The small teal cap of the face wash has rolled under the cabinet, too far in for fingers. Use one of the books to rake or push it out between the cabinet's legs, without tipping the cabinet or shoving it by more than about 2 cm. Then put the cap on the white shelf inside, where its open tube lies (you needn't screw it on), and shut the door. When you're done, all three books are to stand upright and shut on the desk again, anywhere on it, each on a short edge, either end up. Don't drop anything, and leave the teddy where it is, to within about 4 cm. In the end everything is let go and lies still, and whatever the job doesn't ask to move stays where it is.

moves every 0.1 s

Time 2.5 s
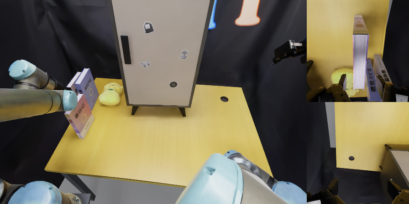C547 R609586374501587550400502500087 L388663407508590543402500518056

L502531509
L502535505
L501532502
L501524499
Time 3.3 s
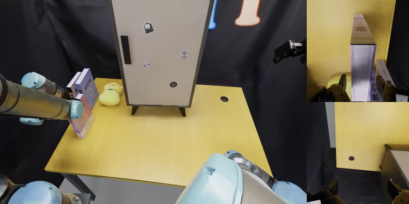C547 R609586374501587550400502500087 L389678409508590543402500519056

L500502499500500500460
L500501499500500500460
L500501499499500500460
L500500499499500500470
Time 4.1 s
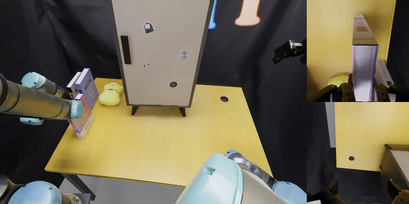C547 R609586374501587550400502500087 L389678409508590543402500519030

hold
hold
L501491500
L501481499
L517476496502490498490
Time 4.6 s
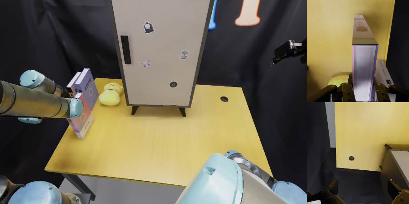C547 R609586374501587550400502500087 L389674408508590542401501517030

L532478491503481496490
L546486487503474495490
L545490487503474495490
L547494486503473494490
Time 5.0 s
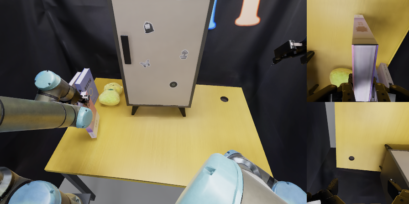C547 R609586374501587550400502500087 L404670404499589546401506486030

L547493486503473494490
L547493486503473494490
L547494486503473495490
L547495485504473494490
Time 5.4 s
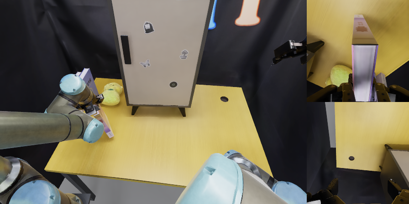C547 R609586374501587550400502500087 L422668399489588547413514453030

L549495485504473494490
L551497486506474493490
L553499487507474493490
L555504488510475492490
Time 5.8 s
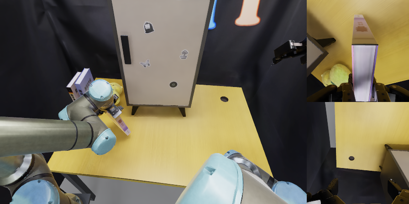C547 R609586374501587550400502500087 L440668393479585548435524428030

L557507488512476492490
L559512489515478492490
L560514489517479492490
L559518490519481492490
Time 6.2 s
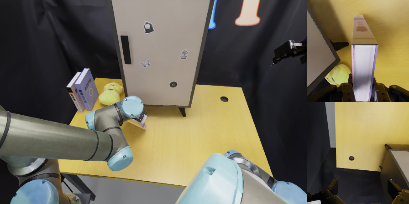C547 R609586374501587550400502500087 L461673389472578556460544420030

L560519491520482492490
L559522492521484493490
L560523492522484493490
L559524492523484494490
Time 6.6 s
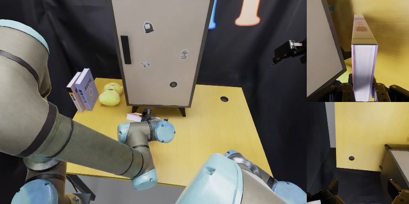C547 R609586374501587550400502500087 L483681386464563569481567428030

L559523492523484493490
L557523492522485494490
L555523492521486494490
L542517494515489495490
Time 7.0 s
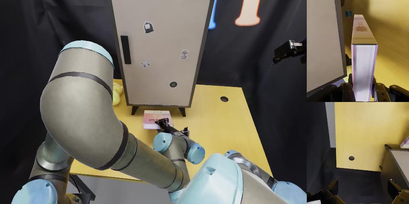C547 R609586374501587550400502500087 L503690384454546576498585448030

L529511496511493496490
L512504498505497498490
L506502499
hold
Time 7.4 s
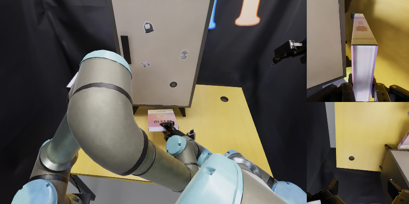C547 R609586374501587550400502500087 L508692383451542577503588454030

hold
L501504509501500500490
L500509518503500501490
L498517534506499501490
L497521542508499501490
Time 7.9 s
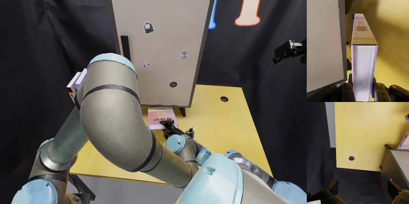C547 R609586374501587550400502500087 L508696391450538578502591458030

L497523549510499501490
L498522548511500501490
L498523545513500500490
L498525541514500500490
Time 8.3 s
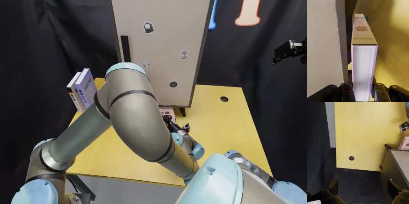C547 R609586374501587550400502500087 L507704408450525583501596471030

L498520538512500500490
L499514538508500500490
L499506530504500500490
L499504523
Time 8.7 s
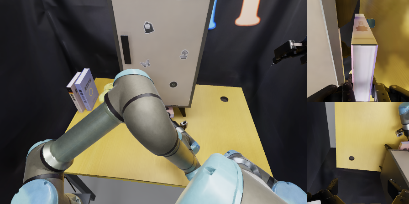C547 R609586374501587550400502500087 L506709420450517585500598481030

L499502513498500500490
L500502508495500500490
L500501504493500500490
L500498503494500499490
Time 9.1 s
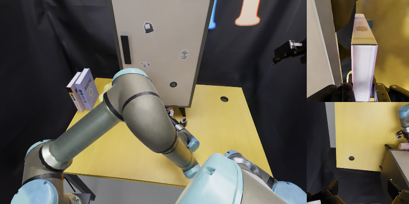C547 R609586374501587550400502500087 L506709423450522584500597475030

L499498498496500499490
L499499492
L501498480498500500490
L502496471497500500490
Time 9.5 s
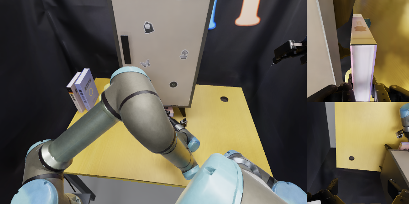C547 R609586374501587550400502500087 L506709419450525583501596472030

L503487463491500500490
L502479460486500499490
L503477456484500499490
L503480454486500499490
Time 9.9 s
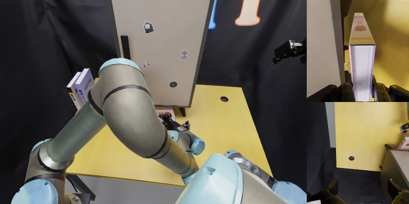C547 R609586374501587550400502500087 L507702404450538578501590457030

L503481454488500499490
L503481453487500499490
L503482455487500499490
L503482456486500499490
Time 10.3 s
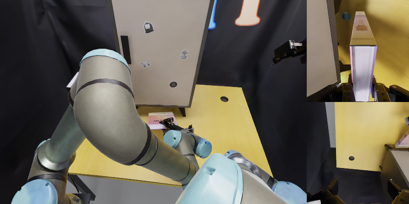C547 R609586374501587550400502500087 L508696387450551570502582442030

L502486468490500499490
L502490477493500499490
L501495490
L501497496
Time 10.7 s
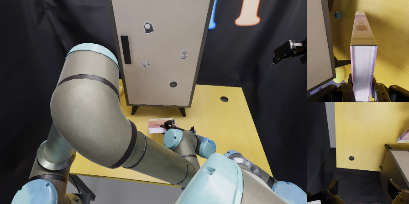C547 R609586374501587550400502500087 L508692380451557566503577436030

hold
hold
L496495499505502501490
L492490498509504502490
L487493515515506502490
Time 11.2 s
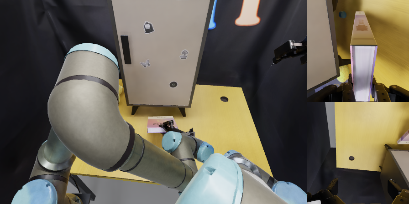C547 R609586374501587550400502500087 L506690380452551571500581441030

L485498534517506501490
L487510547518505500490
L491517547516503499490
L497523547515501499490
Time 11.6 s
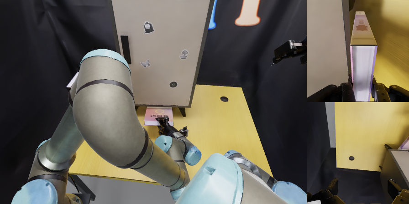C547 R609586374501587550400502500087 L502694396456534583497592460030

L500523547514500499490
L502520544511500499490
L502517541508500499490
L502512537504500500490
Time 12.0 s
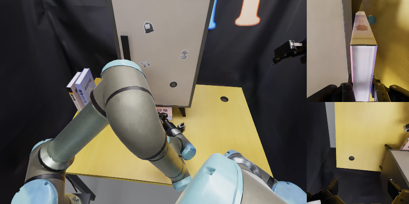C547 R609586374501587550400502500087 L502701412457524587498596473030

L502511534
L501508526
L501506520
L500503511499500500490
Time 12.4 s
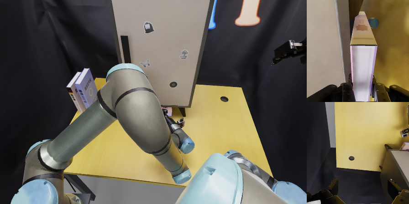C547 R609586374501587550400502500087 L503704421457523587497596473030

L500502507497500500490
L500501503497500500490
L500501502497500500490
L500498497497500500490
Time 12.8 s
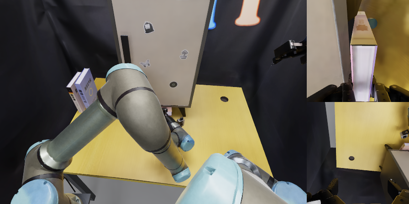C547 R609586374501587550400502500087 L503704422457526586497595470030

L500497494497500500490
L499494488496500500490
L500493484495500500490
L500491481493500500490
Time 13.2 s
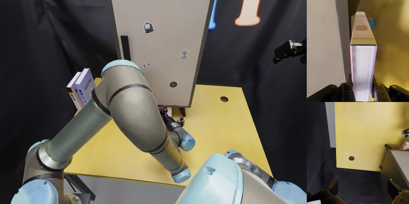C547 R609586374501587550400502500087 L502702417456531584497593464030

L500491481492500500490
L500493485493500500490
L500494488494500500490
L500497494
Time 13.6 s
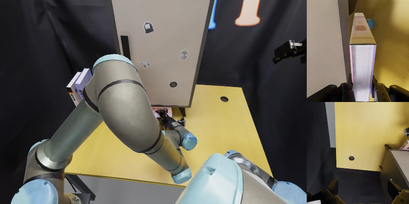C547 R609586374501587550400502500087 L502700412456538582497590457030

L500499497
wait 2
L500499496499500500490
L500496492497500500490
L499491483494500500490
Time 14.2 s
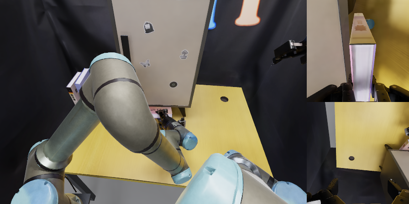C547 R609586374501587550400502500087 L502699410456540580497589454030

L499487477491500501490
L499486471490501501490
L499486469490501500490
L499489467492500500490
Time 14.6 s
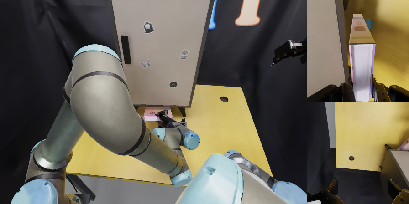C547 R609586374501587550400502500087 L502694400456549575496582444030

L499490466493500500490
L499493466495500500490
L498495466496500500490
L499497470
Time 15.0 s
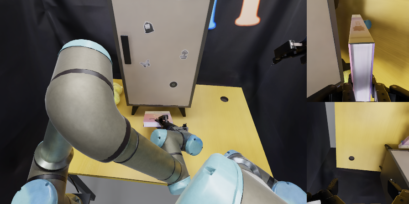C547 R609586374501587550400502500087 L501691388456554572496579438030

L499497473498500500490
L499498481
L499499486
L499500494
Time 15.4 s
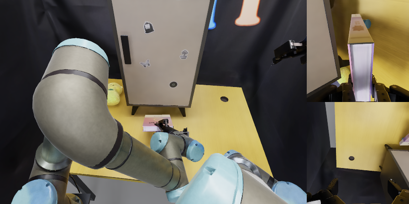C547 R609586374501587550400502500087 L501691381456555571496578437030

L500500497
hold
hold
L500494500
L500488500499500500490
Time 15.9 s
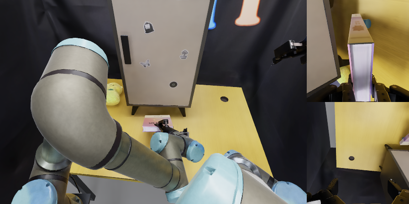C547 R609586374501587550400502500087 L501690381456555571495578437030

L496473502496500500490
L491463503494500500490
L479458508491504501490
L470460510488508502490
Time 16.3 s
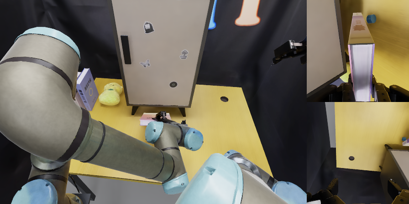C547 R609586374501587550400502500087 L496677382458561567493572431030

L461473513486515504490
L459483513487520505490
L457492514487523506490
L458492514487524505490
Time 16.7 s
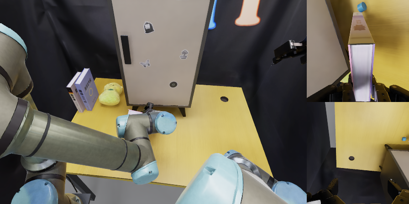C547 R609586374501587550400502500087 L481671387470570565470557424030

L458492515487524505490
L458492514488524505490
L456493514489523506490
L454494514489524506490
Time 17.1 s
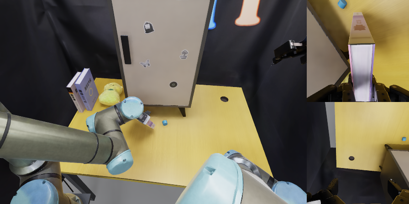C547 R609586374501587550400502500087 L465668392484579560444543429030

L450495514490524507490
L448495515490525507490
L445497515492525508490
L443498515493525508490
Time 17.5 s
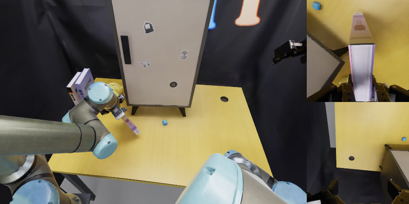C547 R609586374501587550400502500087 L445667397495585553420528447030

L439500515494525509490
L438500515495525509490
L436500516497525509490
L435502516498526508490
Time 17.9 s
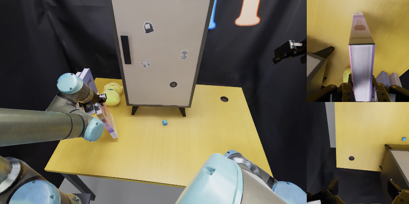C547 R609586374501587550400502500087 L422668402501588548404515475030

L433503516498526509490
L433503516498526509490
L434504516498525509490
L436506515498524508490
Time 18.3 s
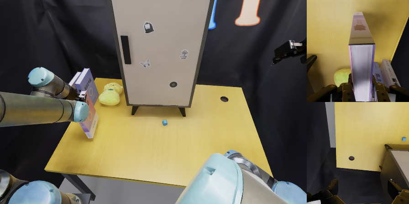C547 R609586374501587550400502500087 L397669407506590544400504507030

L458513510499516505490
L478520505499508503490
L496520502
L497515501
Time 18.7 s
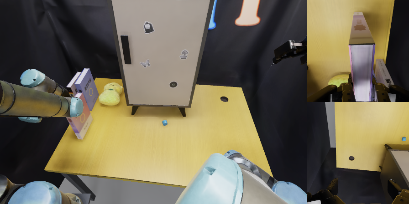C547 R609586374501587550400502500087 L389675409508590542402500518030

L499507500
L499504500
L500503500500500500526
L500503500500500500526
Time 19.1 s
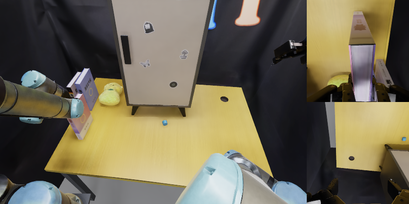C547 R609586374501587550400502500087 L389676409508590542402500518033

L500502499500500500526
L500501499500500500521
L500492498500500500510
L499485498
